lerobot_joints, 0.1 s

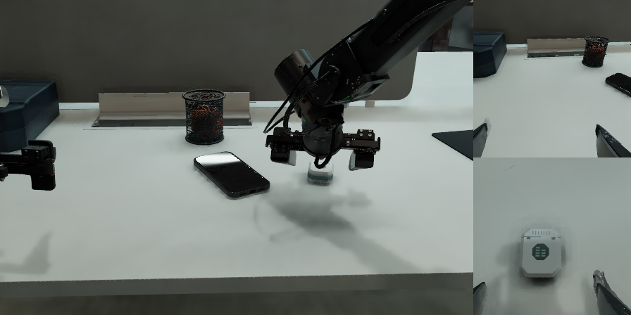R joints 33 104 62 -12 30 34, 411 -143 48, 67 -15 -72, -19 -98 2, 88. L joints -1 1 0 -6 5 0, 245 285 134, 98 -9 -15, -9 -100 1, 87. Camera -333 -13 379, 92 2 -40, 2 -100 0
{"right_j1.pos": 32.9, "right_j2.pos": 103.7, "right_j3.pos": 61.5, "right_j4.pos": -12.1, "right_j5.pos": 30.0, "right_j6.pos": 33.9, "right_grip.pos": 100, "left_j1.pos": -1.2, "left_j2.pos": 0.6, "left_j3.pos": 0.4, "left_j4.pos": -5.7, "left_j5.pos": 4.7, "left_j6.pos": 0.2, "left_grip.pos": 99}

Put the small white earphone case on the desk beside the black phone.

{"right_j1.pos": 30.8, "right_j2.pos": 108.9, "right_j3.pos": 63.6, "right_j4.pos": -7.6, "right_j5.pos": 28.9, "right_j6.pos": 32.7, "right_grip.pos": 82, "left_j1.pos": -1.2, "left_j2.pos": 0.6, "left_j3.pos": 0.4, "left_j4.pos": -5.7, "left_j5.pos": 4.7, "left_j6.pos": 0.2, "left_grip.pos": 99}
